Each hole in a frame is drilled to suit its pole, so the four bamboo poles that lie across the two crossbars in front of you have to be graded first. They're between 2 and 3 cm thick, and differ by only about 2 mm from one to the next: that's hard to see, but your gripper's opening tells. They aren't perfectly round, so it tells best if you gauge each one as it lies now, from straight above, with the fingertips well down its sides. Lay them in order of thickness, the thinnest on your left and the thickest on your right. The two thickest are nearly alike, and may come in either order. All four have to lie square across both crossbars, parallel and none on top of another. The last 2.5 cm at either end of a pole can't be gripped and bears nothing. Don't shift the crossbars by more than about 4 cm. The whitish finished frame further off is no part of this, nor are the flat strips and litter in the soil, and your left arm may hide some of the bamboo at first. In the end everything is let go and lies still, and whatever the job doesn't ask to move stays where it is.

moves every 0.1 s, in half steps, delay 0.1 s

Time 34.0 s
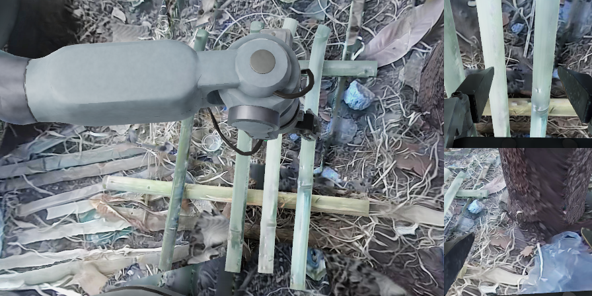C570 R548663264499557582600502500102e537571128 L477695303496600501600505493062e391595292

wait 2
L521514487500500500492
L539524477500500500492
L532522475498502501495
L512530486
L506536494
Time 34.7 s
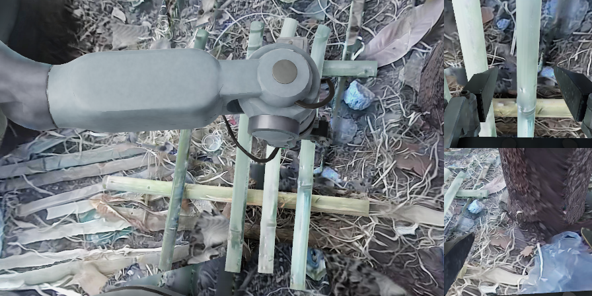C570 R548663264499557582600502500102e537571128 L482699301495600501600505494055e396597290

L505538488e516502497
L501526491e511498501
L499518498
L504516499
L503518497
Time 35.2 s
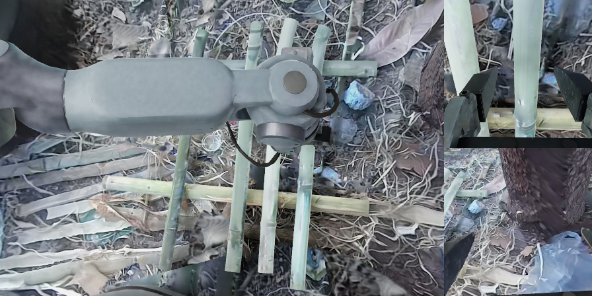C570 R548663264499557582600502500102e537571128 L483705300495600501600505494055e399597290

L502518493
L502518493
L502518493
L500516494
L500510494
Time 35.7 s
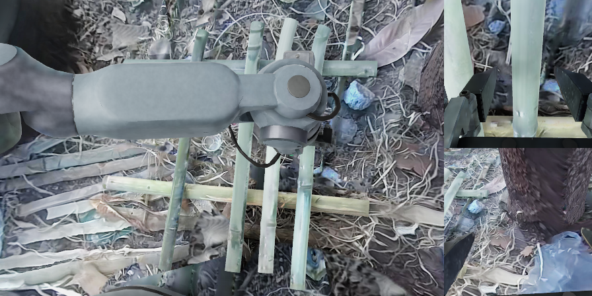C570 R548663264499557582600502500102e537571128 L483709300495600501600505494055e400598289

L502504493
L504502492
L504502492
L504502492
L502502493
L503502495
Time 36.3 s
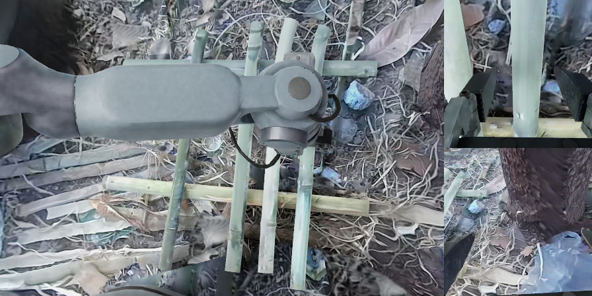C570 R548663264499557582600502500102e537571128 L483710300495600501600505493055e401599288

L501500497
hold
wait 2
L501500497499500498460
L501500497499500498460
L497500499500500500460
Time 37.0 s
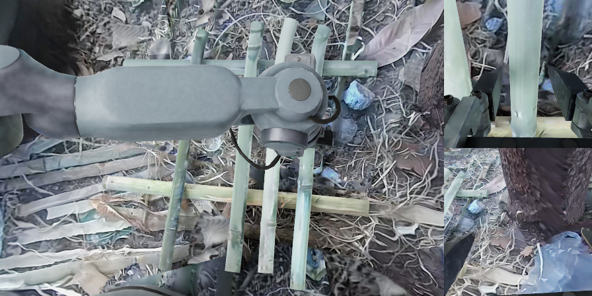C570 R548663264499557582600502500102e537571128 L483710299496600501600504493034e401599288

L498500501500500500476
L498500501500500500475
L498500501500500500475
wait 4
L498484501
L498468501
L503444503
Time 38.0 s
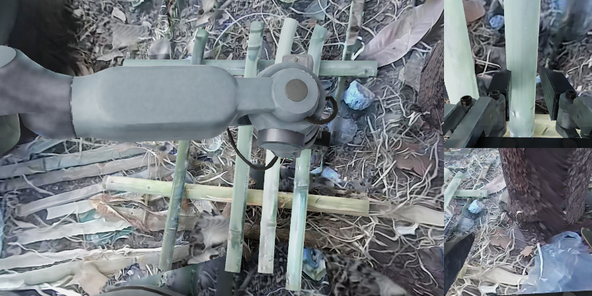C570 R548663264499557582600502500102e537571128 L482708299495600500600505493026e397598289

L504426505
L467426508
L432432511
L450460509
L496480501
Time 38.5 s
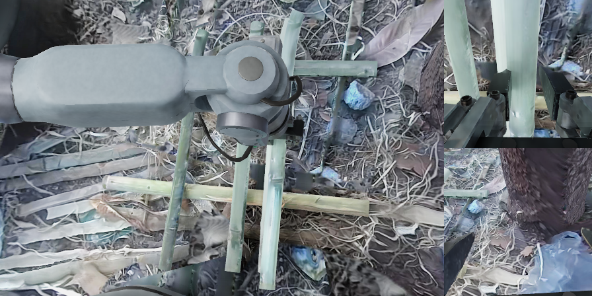C570 R548663264499557582600502500102e537571128 L471693301494600501600506493026e387593293

L513492496
L509496501
L507496502
L507496502
L507496502
L507496502
L505496503
L505496503
L505496503
L505496503
L505496503
L503498501
L503498501
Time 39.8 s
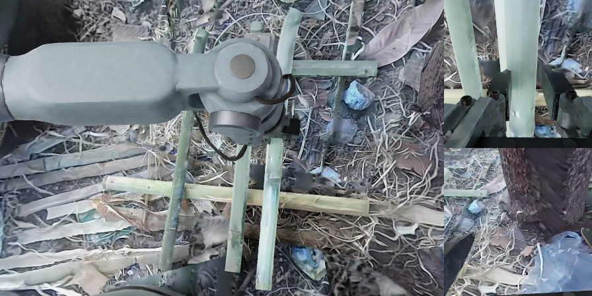C570 R548663264499557582600502500102e537571128 L472693300496600500600505493026e383592293

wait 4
L472500504
L442502508
L427504508
L431506500
L430506498
L439506500
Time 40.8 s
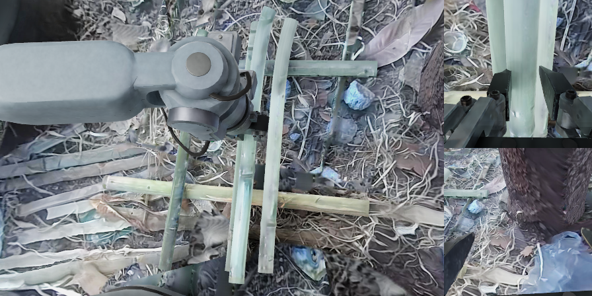C570 R548663264499557582600502500102e537571128 L457693303496600501600504493026e372589292

L441508499
L435512499e450478493
L448512499e465482496
L456520501
L461528502
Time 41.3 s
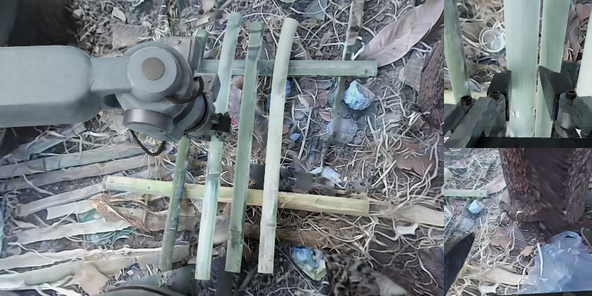C570 R548663264499557582600502500102e537571128 L445695304497600501600503493026e362585290

L458528500
L476532497
L489536499
L486538496
L489528493
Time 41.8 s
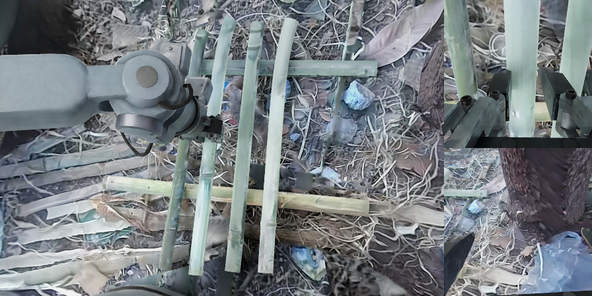C570 R548663264499557582600502500102e537571128 L440703304496600501600504493026e360586289

L492522496
L497520497
L494520495
L494520495
L494520495
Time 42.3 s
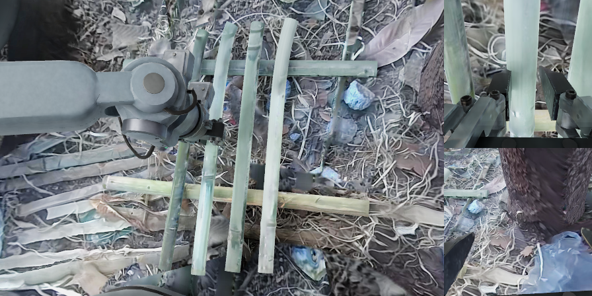C570 R548663264499557582600502500102e537571128 L439706304496600501600504493026e361587288

L496520495e503516489
L496516495e503514489
L496510495
L495504497
L494504495
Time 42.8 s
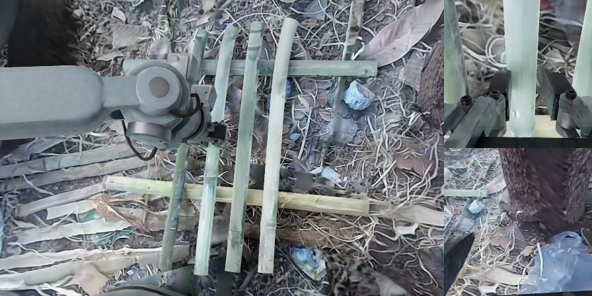C570 R548663264499557582600502500102e537571128 L439709304496600501600504493026e362589287

L494504495
L494504495
L494504495
L497504497
L497502499
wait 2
L497500499501500502534
L497498499501500502534
L499460498500500500528
